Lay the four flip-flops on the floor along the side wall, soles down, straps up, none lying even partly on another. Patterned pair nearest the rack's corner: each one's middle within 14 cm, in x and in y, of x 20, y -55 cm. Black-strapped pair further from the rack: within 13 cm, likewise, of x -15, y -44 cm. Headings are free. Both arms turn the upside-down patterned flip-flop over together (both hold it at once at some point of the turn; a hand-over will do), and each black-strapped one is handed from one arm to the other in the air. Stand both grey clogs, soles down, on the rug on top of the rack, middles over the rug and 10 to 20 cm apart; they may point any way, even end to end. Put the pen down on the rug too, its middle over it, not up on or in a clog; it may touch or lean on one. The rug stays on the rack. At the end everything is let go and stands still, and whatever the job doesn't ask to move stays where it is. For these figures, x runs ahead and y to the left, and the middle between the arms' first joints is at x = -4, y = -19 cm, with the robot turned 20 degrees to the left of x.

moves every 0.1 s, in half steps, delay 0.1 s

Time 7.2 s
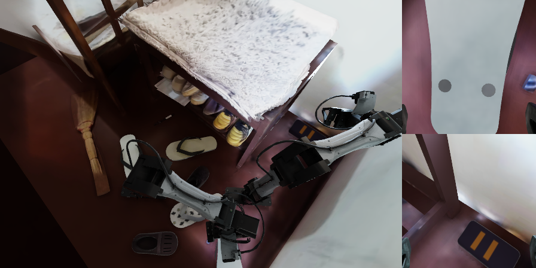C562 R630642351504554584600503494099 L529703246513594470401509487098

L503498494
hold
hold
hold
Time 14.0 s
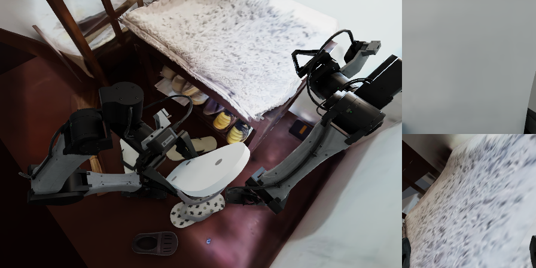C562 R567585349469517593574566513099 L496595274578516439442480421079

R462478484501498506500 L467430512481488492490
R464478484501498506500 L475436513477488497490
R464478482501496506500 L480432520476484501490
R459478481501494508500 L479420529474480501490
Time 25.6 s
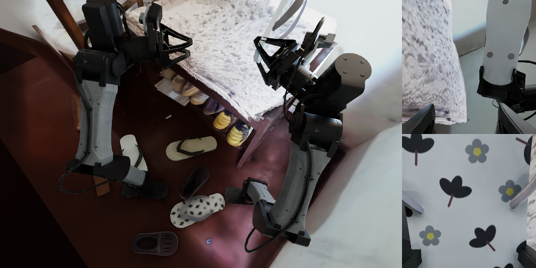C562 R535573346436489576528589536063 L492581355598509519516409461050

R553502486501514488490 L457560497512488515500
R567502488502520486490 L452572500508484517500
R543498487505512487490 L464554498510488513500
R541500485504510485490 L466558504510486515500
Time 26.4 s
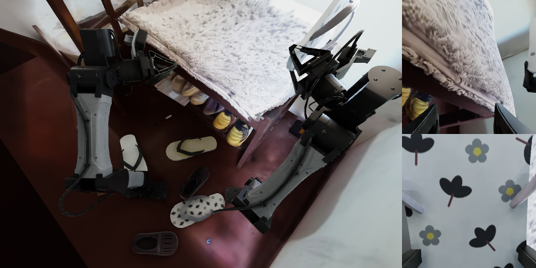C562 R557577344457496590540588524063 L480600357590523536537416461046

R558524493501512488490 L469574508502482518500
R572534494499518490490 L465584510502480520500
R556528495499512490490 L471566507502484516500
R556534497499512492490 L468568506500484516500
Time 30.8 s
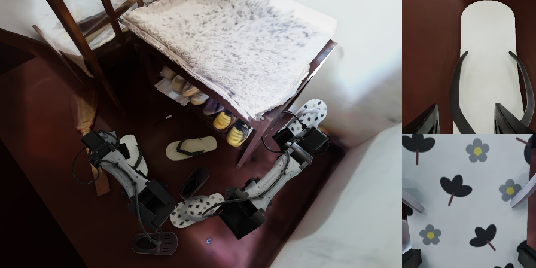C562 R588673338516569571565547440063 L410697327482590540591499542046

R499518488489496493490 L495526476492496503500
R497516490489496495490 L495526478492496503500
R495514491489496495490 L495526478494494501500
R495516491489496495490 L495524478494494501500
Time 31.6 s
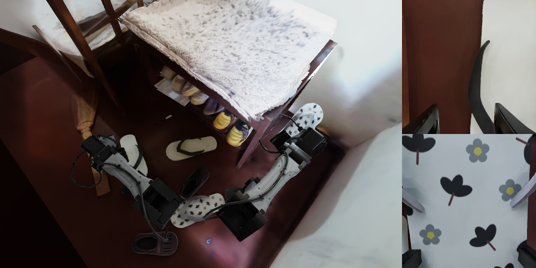C562 R587677336517573566566541437063 L407700323476590535589507545046

R498504496 L507516491
R496504498 L507516491
R498502498 L507516491
L507512493
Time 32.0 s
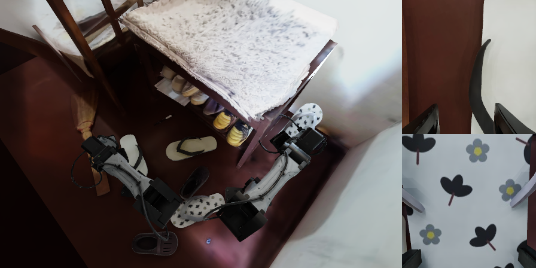C562 R587677335517574565567540438063 L407701323475590535589507545046

L504506498
hold
hold
hold
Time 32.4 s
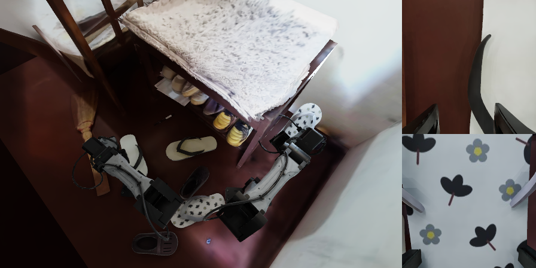C562 R587677335517574565568539438063 L408702322476591534589507545046

R494524483486500498490 L500512504502502496500
R490550465471498495490 L501524510505504491500
R494548466471498493490 L503524510505506489500
R502552462471496489490 L510526513504508485500
R503558455468494488490 L508526519507510487500
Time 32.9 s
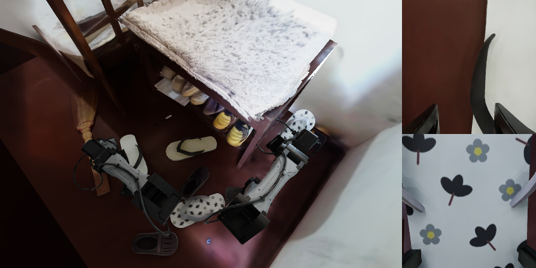C562 R585683331516581557569532435063 L407705322477591534589505546046

R499558456469494492490 L510524519507510487500
R501560454469492490490 L512526517506510485500
R505562453469490490490 L508524519509508487500
R502568449467490490490 L508526519509508487500
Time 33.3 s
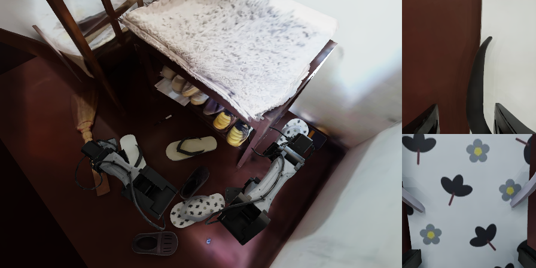C562 R584692325517588544572519434063 L407709324482591537590500543046

R505572455471490491490 L510524517507508487500
R506576463477492493490 L512522517507508487500
R507572471481492492490 L510518517507508487500
R506568479487496495490 L510516515507508489500
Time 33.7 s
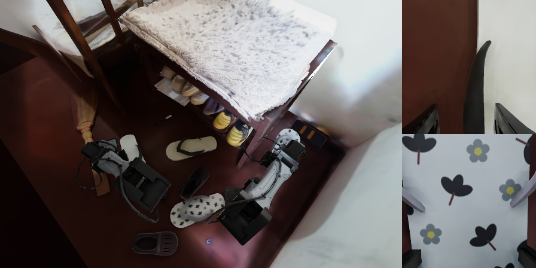C562 R583705318518593532578506437063 L406714326488591539591495541046

R507566487492500497490 L510514515507508489500
R503554492 L510508513507506491500
R501544490 L509504511505504493500
R501526494 L509502511505504493460
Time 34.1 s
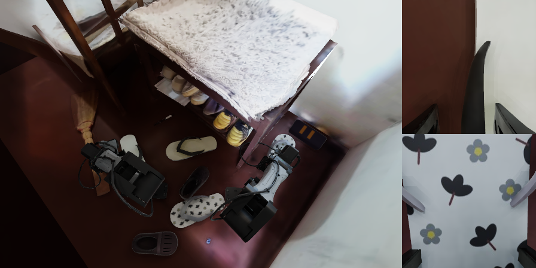C562 R583716316519594528579502439063 L406716327492592539591491540046

R502512496 L511502511505504493460
R504506496 L504504502500502498475
R502506496 L500504498498502500481
R502506496 L502506498498502500482
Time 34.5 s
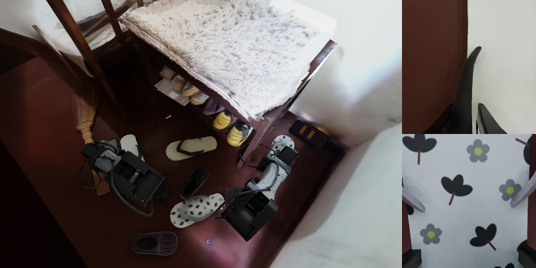C562 R583717316520594528579502439063 L407715328494590543591487539019

R502506496 L500504498498502500482
R502506496
R500506496
R499506494498502502532
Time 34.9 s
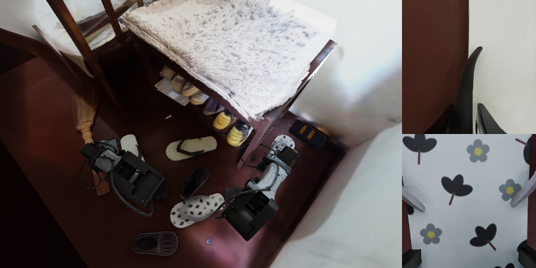C562 R584717316520594529579502439063 L407716328494590543591488539019

R497506494498502502532
R497506494498502502525
R495506495
R495506495
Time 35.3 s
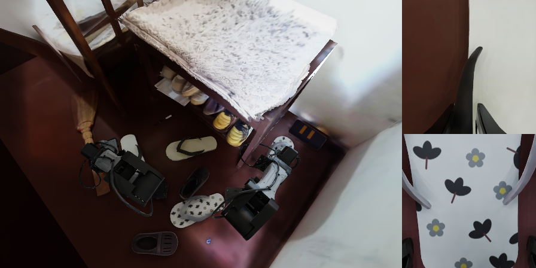C562 R584717316521593529579502438093 L407716328494590543591488539018

R495506495
R495506495
R488478487496502500500
R484454480494502499500
R490424483499502492500
R511394505508502481500
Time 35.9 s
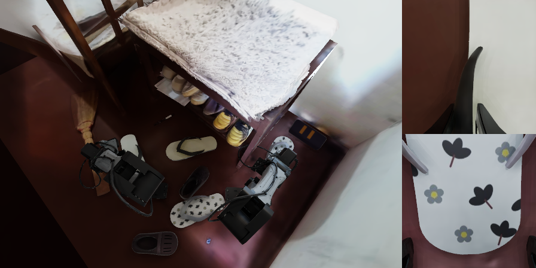C562 R579717311516596521578501437093 L407716328494590543591488539018

R524374519515502474500
R525400521516502478500
R527404525519500476500
R529398527523498471500
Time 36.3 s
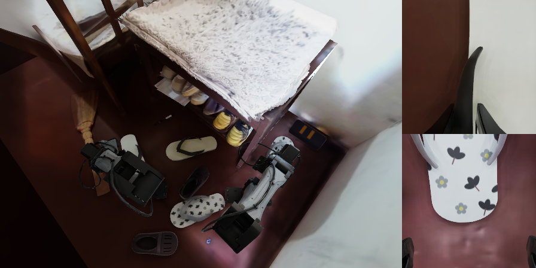C562 R579705309521595522578497437093 L407716328494590543591488539018

R534380532530496466500
R527400527525496473500
R525402525523494473505
R525396527525492471505
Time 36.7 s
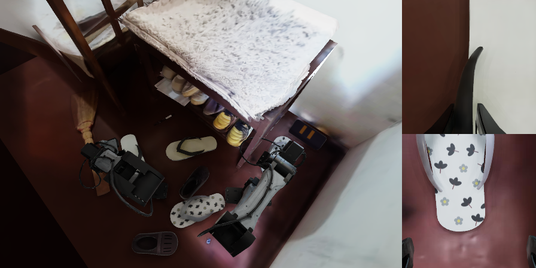C562 R582694312531590530577495437093 L407716328494590543591488539018

R528382529530490464500
R528376529532490462500
R528374529532490462500
R526374529532490464500
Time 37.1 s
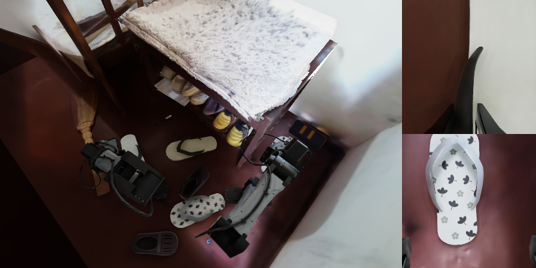C562 R585684314540583539578492438098 L407716328494590543591488539018

R521374528532488464500
R517370528532488464500
R513372529530486464500
R509370527532486462500
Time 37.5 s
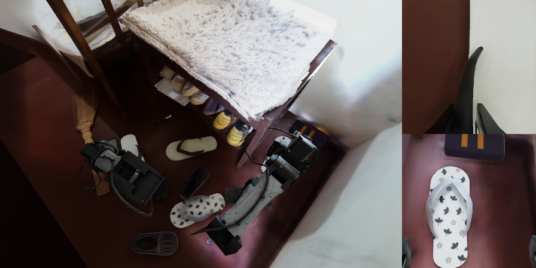C562 R590669318552569550578487438098 L407716328494590543591488539018

R509368525532486462500
R507366521530488464500
R502364520530486464500
R500364520530486464500
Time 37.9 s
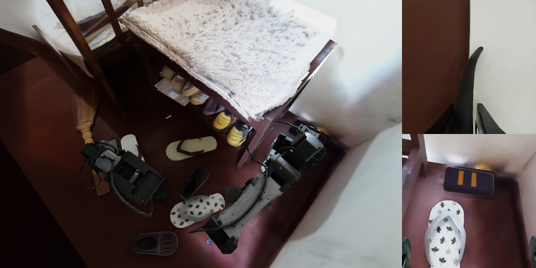C562 R594654321559554560577483439098 L407716328494590543591488539018

R498366520528486464500
R494366519526486465500
R494368517526486465500
R491366513526486465500
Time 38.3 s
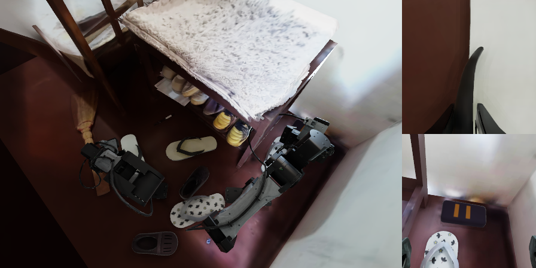C562 R596639324564537567576478439098 L407716328494590543591488539018

R487392510521488471500
R483390508519486474500
R483382508521488471500
R481364508524486467500
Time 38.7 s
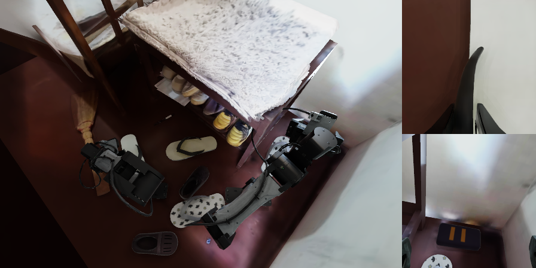C562 R597629326565526571576476439098 L407716328494590543591488539018

R479388507519488472500
R474390505519488472500
R472382505521486469500
R470366503522486465500
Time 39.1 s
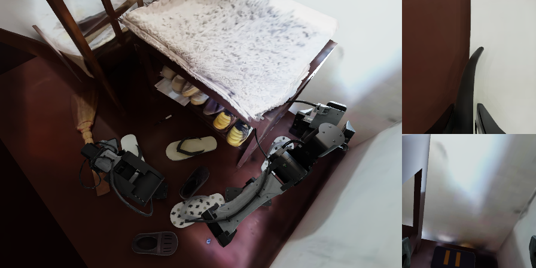C562 R598615328565511575575472439098 L407716328494590543591488539018

R468388502519488472500
R464392502519486472500
R460386503521486469500
R454372505522484465500
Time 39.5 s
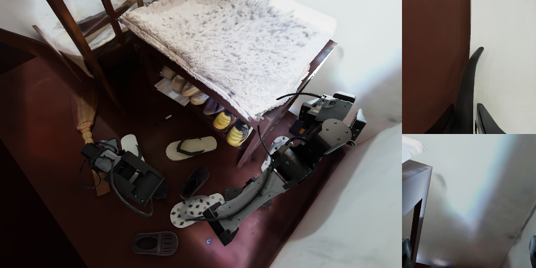C562 R597604329563499577573469440098 L407716328494590543591488539018

R456398501517486472500
R448404500517484470500
R442404503518482468500
R438400501518482468500
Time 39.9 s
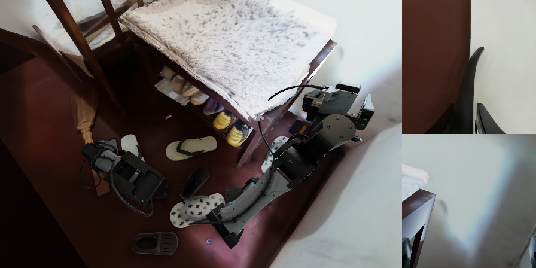C562 R594592331556484581573465442098 L407716328494590543591488539018

R449418496515486474500
R453426491513490476500
R455432491513490476500
R454432489513490476500
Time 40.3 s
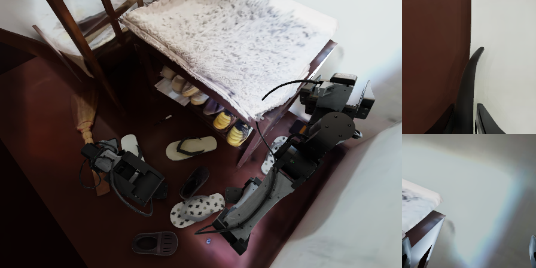C562 R589585334547476585575460447098 L407716329494590543591488539018

R458436485514492478500
R460440485514492480500
R460440483514494482500
R462444484512494484500
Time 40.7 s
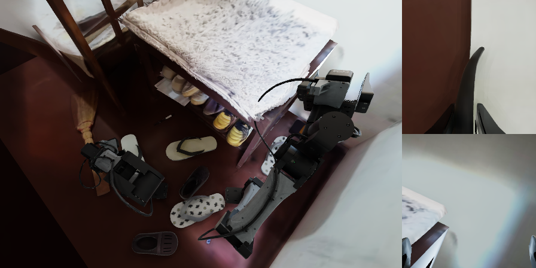C562 R586582335542471586575457449098 L407716329494590543591488539018

R466444482512494484500
R469442479514496484500
R469446477512496484500
R471450477511496487500
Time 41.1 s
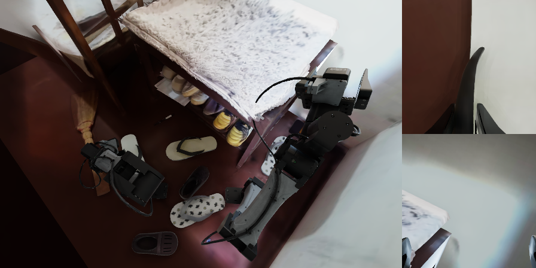C562 R584580336539468586575456450098 L407716329494590543591488539018

R473452477511498489500
R471452479511496489500
R473454477511498489500
R475454477511498489500
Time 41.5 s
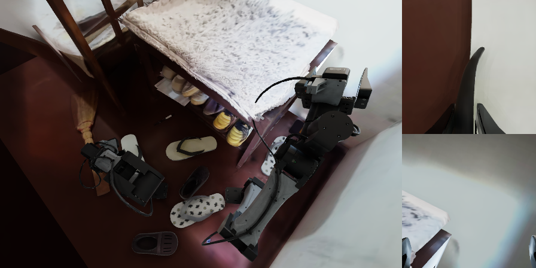C562 R583579336538468586574455450098 L407716329494590543591488539018

R478462480509498491500
R484478486505498495500
R491490491
R495496495
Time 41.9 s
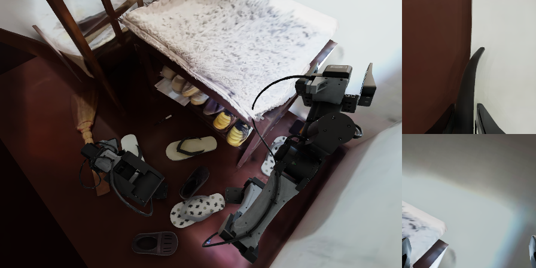C562 R581574334536463586573454449098 L407716329494590543591488539018

R495496495
R496498496
R498498498
hold
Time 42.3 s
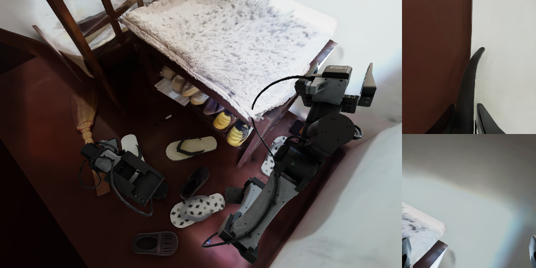C562 R581574334536463585573454449098 L407716329494590543591488539018

hold
R471486507503490490500 L502490500
R445472514506480479500 L502478500
R453476512506484479500 L502478500
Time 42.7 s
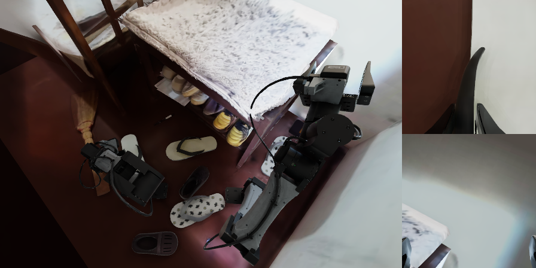C562 R577573334531460587574453452098 L407715328494590543591488539018

R451482512503484477500 L498458502
R442488517499480474500 L495440505
R453494516497486478500 L489440507
R449494514499484474500 L483454510505500507490
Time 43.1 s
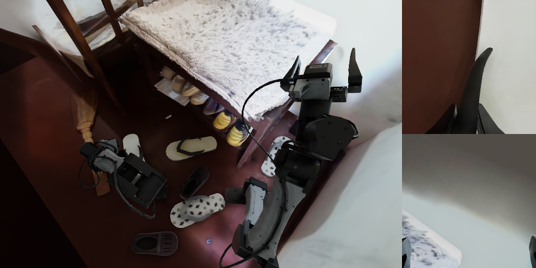C562 R568569336514455588574446460098 L409713327497591540591486538017

R437496515499478472500 L483464512505500507490
R452500516497484478500 L486466514507500505490
R443502515495480474500 L485466512507498505490
R433504516495478470500 L486466514507498505490
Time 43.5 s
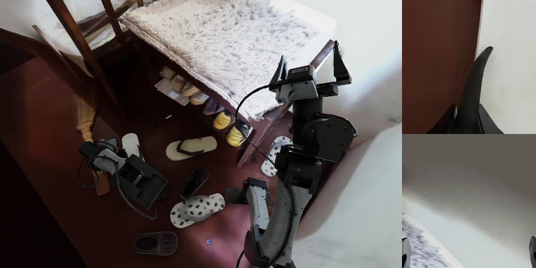C562 R557566336495453588570436469098 L409711327497592540592487538016

R448508518493482477500 L486470514507498505490
R443512515493480473500 L487476514507498505490
R433514514492476469500 L487478514507498505490
R447512512493482475500 L487482514507498505490
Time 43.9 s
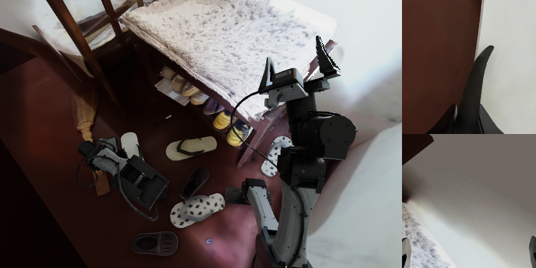C562 R547566335478455587565427479098 L409710326497592539592488538016

R442512507495480472500 L487484514506498503490
R434516504492476469500 L489484513506500503490
R421518497490470463500 L491486513506502503490
R419520495491470459500 L495490511506502503490
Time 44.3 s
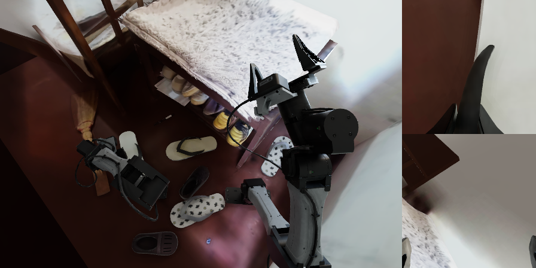C562 R536567334459463583556418491098 L408709327495592539591488539016

R420522491491472457500 L497494508
R424526489493472457500
R432534486493476457500 L505510493
R438540485493478457500 L514522486493500495490
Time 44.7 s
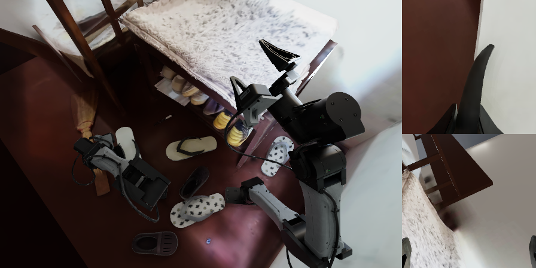C562 R523570329436480574537407507098 L405705330491589545592490538016

R446552482491482457500 L520528484491500491490
R451560480493486457500 L518528484491500491490
R471546493496496468500 L518526484491500491490
R480550502497502472500 L518526484491500493490
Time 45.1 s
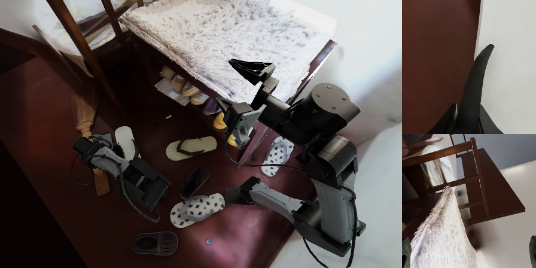C562 R513577323422498563516403517098 L405704330491589545592490538016

R482566502495504470500 L515520488493500495490
R475584497490500467500 L511514491496500496490
R474596505490504469500 L505510491
R473606513491508471500 L500502496
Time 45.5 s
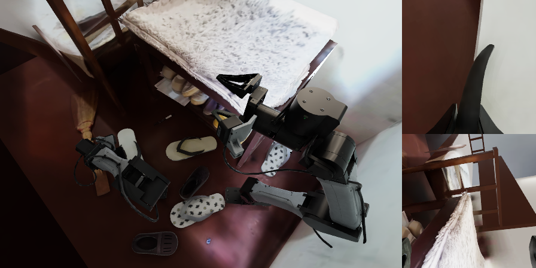C562 R509585319419512557500402520098 L407707329494590542592488538016

R474610515491508471500
R482584516493510479500
R482582514494508481500
R479588511492508481500
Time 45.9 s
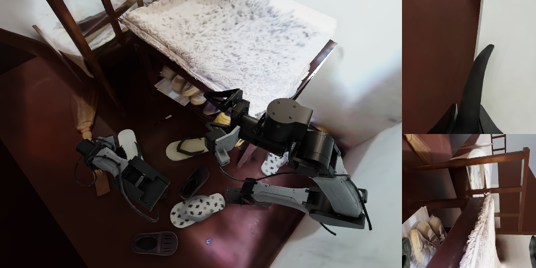C562 R505598319420523556489404524098 L408708328494591542592488538016

R475602509489506479500
R479584511490506483500
R481584510488508483500
R481588508486506484500
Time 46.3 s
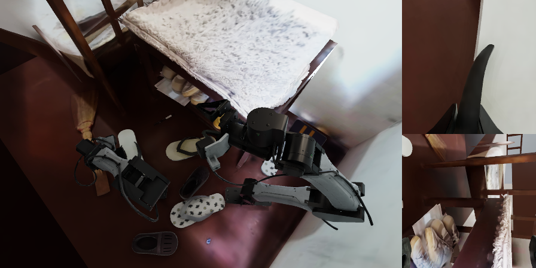C562 R501610319423532555480406527098 L408708328494591542592488538016

R477604507484506482500
R483586506486504486500
R484586504486504486500
R484592502484504486500
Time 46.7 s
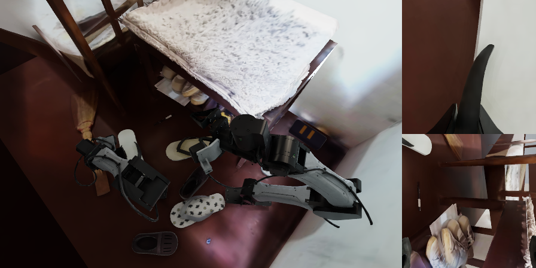C562 R498621319426540554474409532098 L408708328494591542592489538016

R482608502482502482500
R486590502484502486500
R490588497482500486500
R489596495478498484500
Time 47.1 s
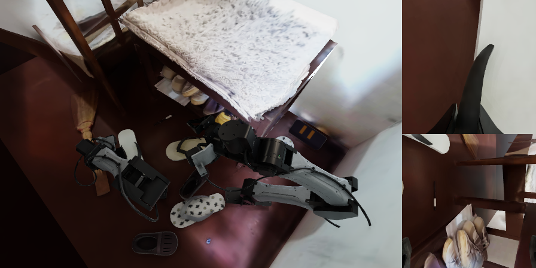C562 R496633320429548552467413537098 L408708328494591542592489538016

R489612493476498481500
R491592495478498484500
R493596495476498485500
R495602495472496483500
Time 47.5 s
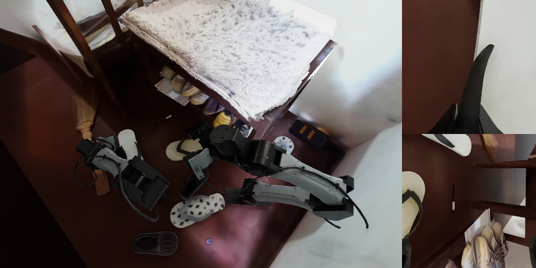C562 R495645319432557546461419543098 L408708328494591542592489538016

R499616490467494480500
R497594488474494483500
R500594484470492485500
R504600483468492484500
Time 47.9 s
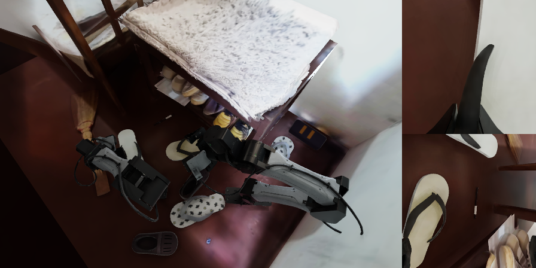C562 R494657319436567537453428551098 L408708328494591542592488538016

R508606483466490482500
R509608477461486480500
R511610473459484481500
R511594473464484484500
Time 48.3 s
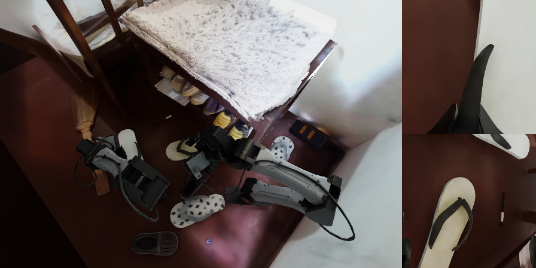C562 R495671318441577525447440560098 L408708328494591542592488538015

R516594468460482485500
R520596467456480483500
R520584467462482484500
R522578463464482486500
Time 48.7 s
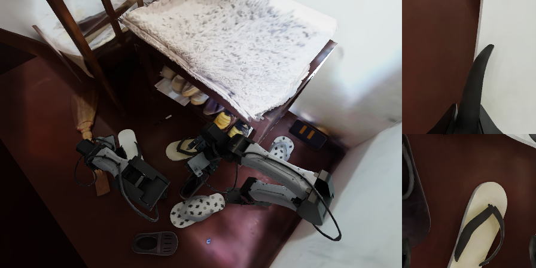C562 R496681317446583510441454566098 L408708328494591542592488538015

R524568463465482490500
R526572465464484488500
R522558467471486491500
R520548467473486493500
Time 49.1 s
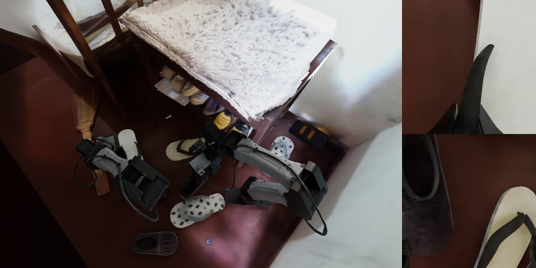C562 R499690315451587494434468568098 L408708328494591542592488538015

R523544469475488493500
R523544471475490493500
R521540471477492493500
R521538471477492495500
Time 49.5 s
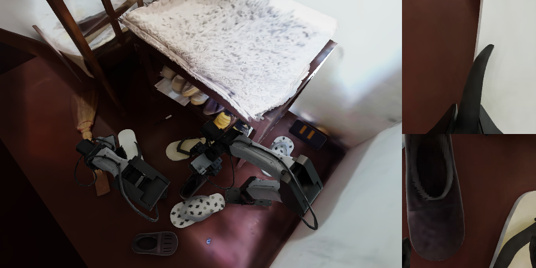C562 R500695314453587483430475567098 L408708328494591542592488538015

R521536471479492494500
R523536471479494492500
R521534469479494492500
R519528472483496494500
